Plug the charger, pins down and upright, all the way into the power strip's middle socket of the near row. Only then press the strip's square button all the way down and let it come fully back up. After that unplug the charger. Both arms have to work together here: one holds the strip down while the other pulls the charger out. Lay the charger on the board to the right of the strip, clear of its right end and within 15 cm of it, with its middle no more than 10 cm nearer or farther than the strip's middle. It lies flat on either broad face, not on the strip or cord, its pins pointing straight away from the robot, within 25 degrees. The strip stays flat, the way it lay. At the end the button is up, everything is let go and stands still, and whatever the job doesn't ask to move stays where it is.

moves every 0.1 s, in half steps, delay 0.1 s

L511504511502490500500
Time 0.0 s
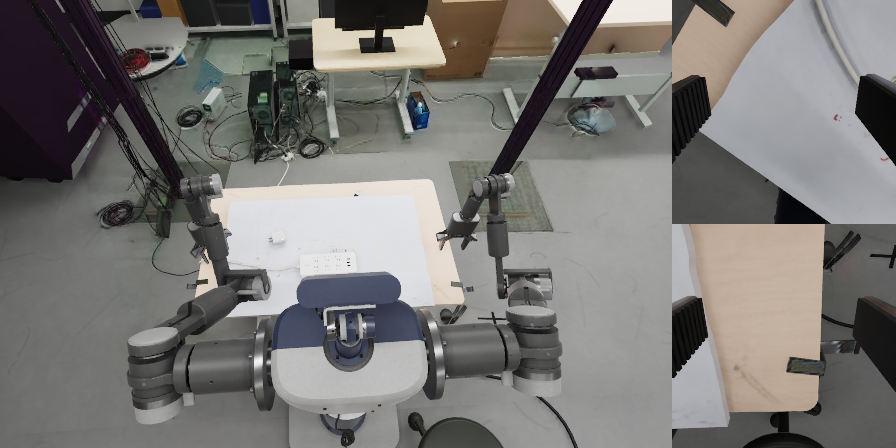C557 R607790408500600494600500502074e633755356 L396776392498600490570509571075e421751353

L529508520502482500500
R500496502 L559514540502466500500
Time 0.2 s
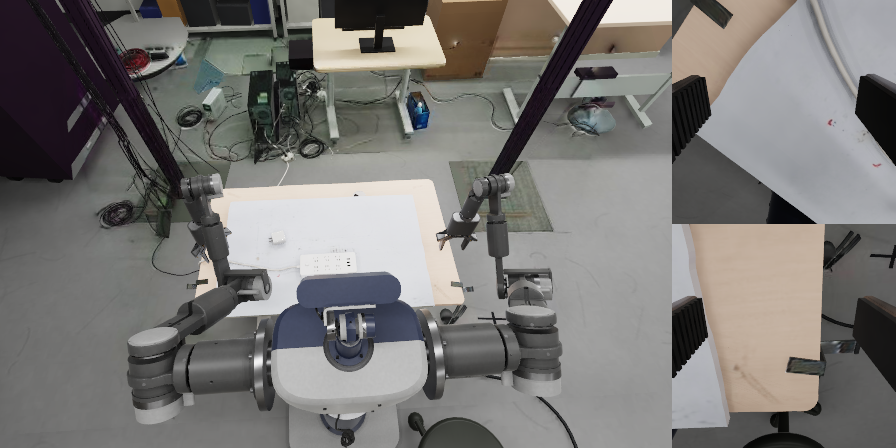C557 R607790408500600494600500502074e633755356 L397776393498600492566508575075e423751353

L582520558504450502500
L601524571504442500500e538488503
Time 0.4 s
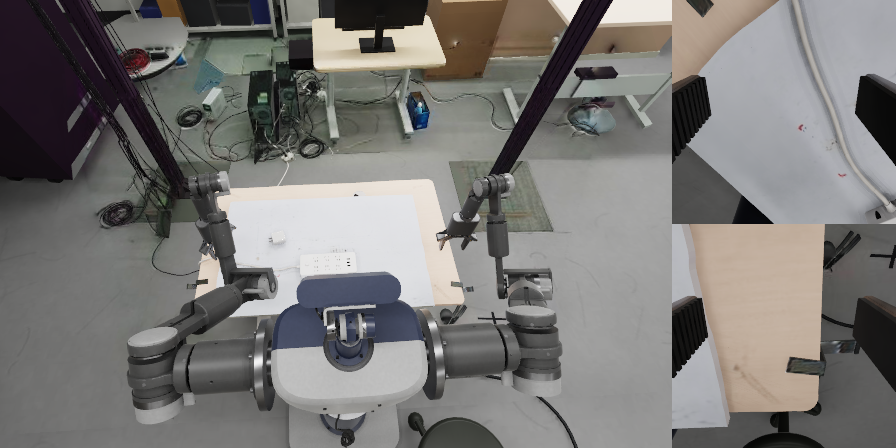C557 R607790408500600494600500502074e633755356 L405779401498600494546507588075e429749353

L609524578506434500500
L603526579506434504500
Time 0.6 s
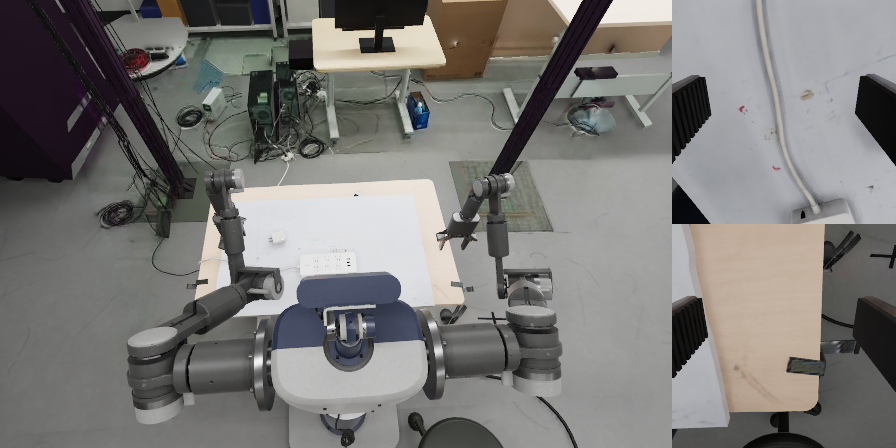C557 R607790408500600494600500502074e633755356 L413781408500600495526505597075e432747354

L601528579504434502500
L593528571504442500500
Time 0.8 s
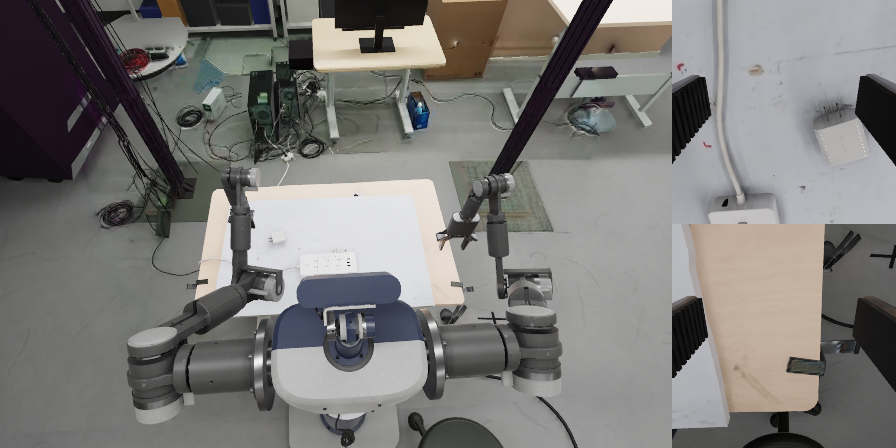C557 R607790408500600494600500502074e633755356 L424784417500600498498502600075e432746355

L582530560504448500500
L548532533502472500500
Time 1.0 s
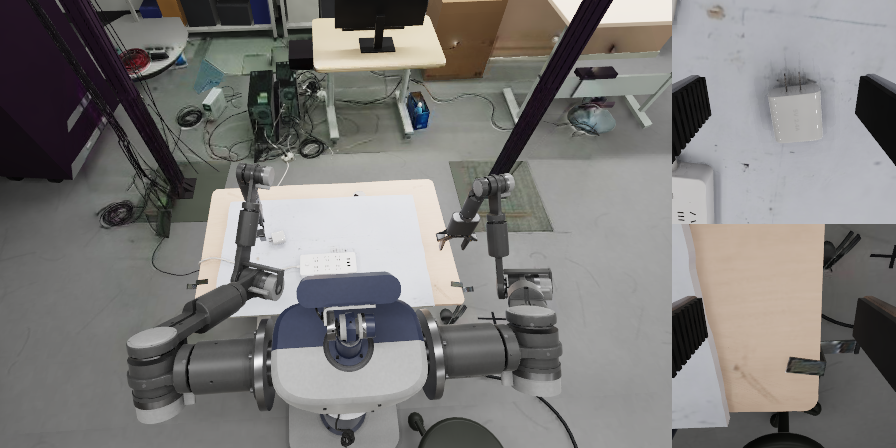C557 R607790408500600494600500502074e633755356 L435788427500600500470500595075e432744357

L518534507
L508520499e478510498
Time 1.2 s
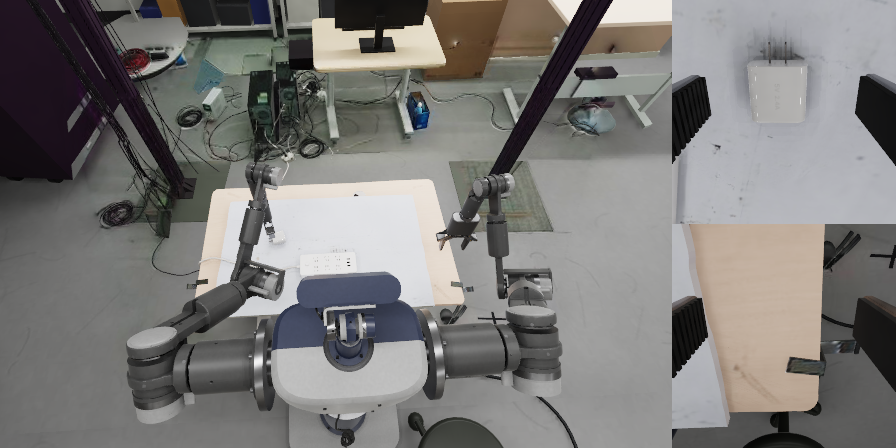C557 R607790408500600494600500502074e633755356 L437790428500600501468499595075e432743357

L506506494e478506502
hold
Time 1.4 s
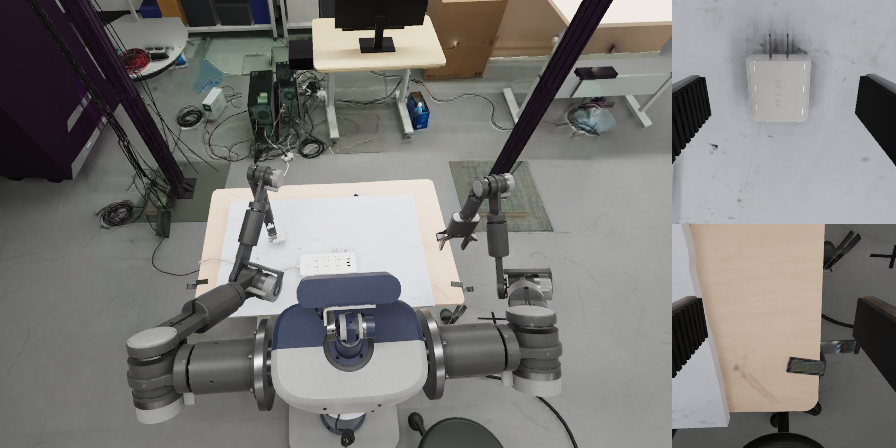C557 R607790408500600494600500502074e633755356 L438792428501600500468500595075e430744357

L504502498
L506502498
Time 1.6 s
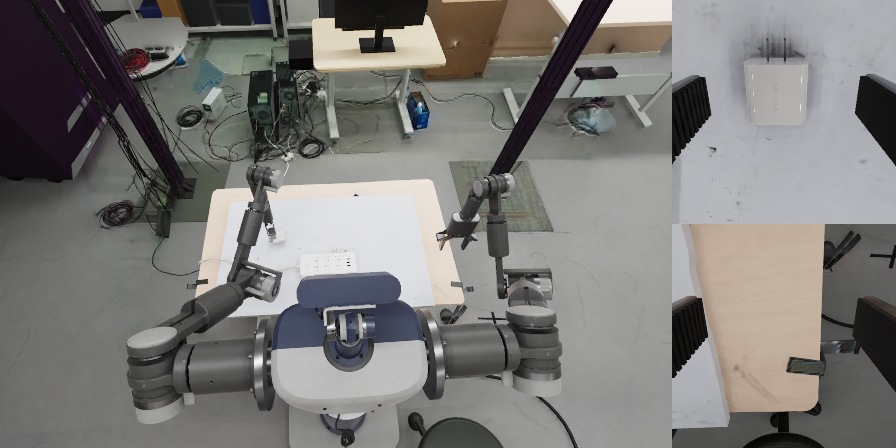C557 R607790408500600494600500502074e633755356 L438792428501600500468500595075e429745357

L504500496
L504500498
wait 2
L500516496
L500532496
L498556494500500502491
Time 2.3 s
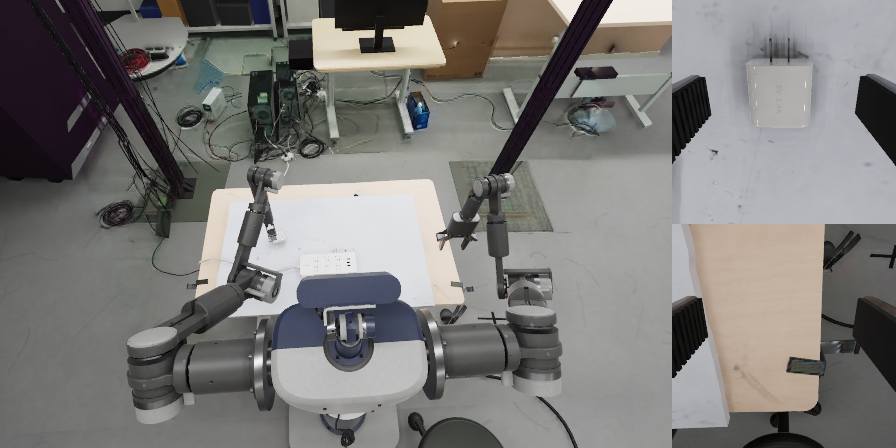C557 R607790408500600494600500502074e633755356 L438795428501600500468500595075e430746356

L498572494500500502491e459532483
L499556492498500500491e450524493
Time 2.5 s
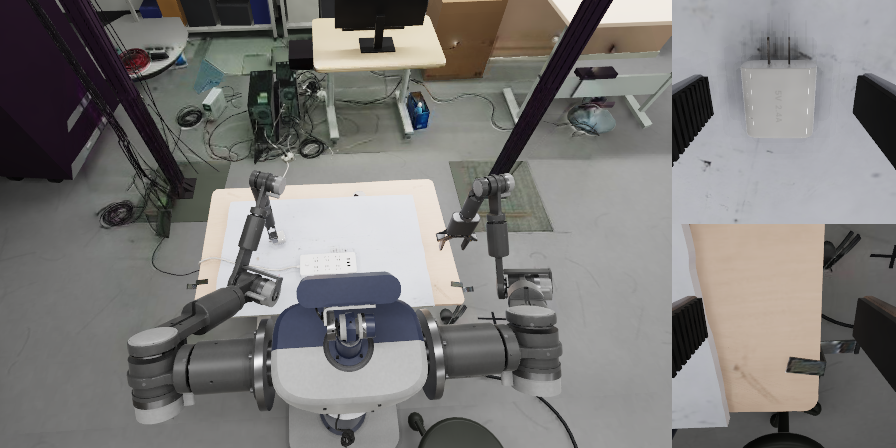C557 R607790408500600494600500502074e633755356 L440802427501600501468499595065e427749354

L488536497
L492516499500500502460
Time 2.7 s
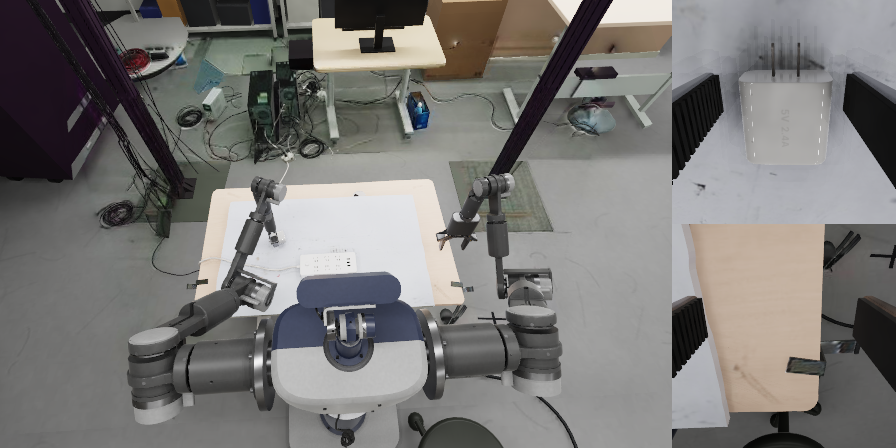C557 R607790408500600494600500502074e633755356 L438805427500600500469500595064e424751353

L500504498500500502460
L500500500500500500460e490498503
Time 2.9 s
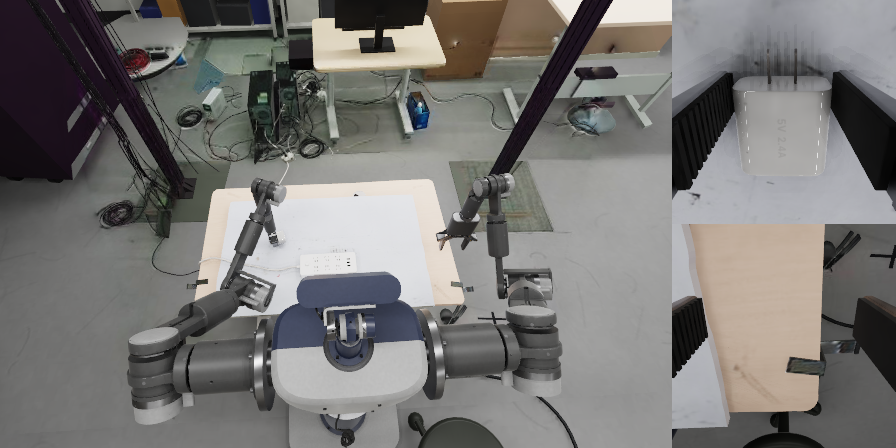C557 R607790408500600494600500502074e633755356 L438807427500600500469500595050e423751353

L500500500500500500460e490498503
L496500502500500500460
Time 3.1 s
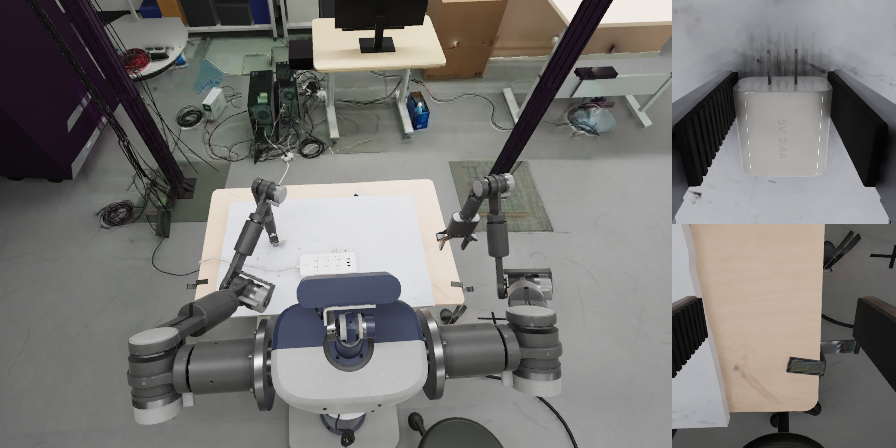C557 R607790408500600494600500502074e633755356 L438807427500600500469500595047e422751353

L500500500500500500460
hold
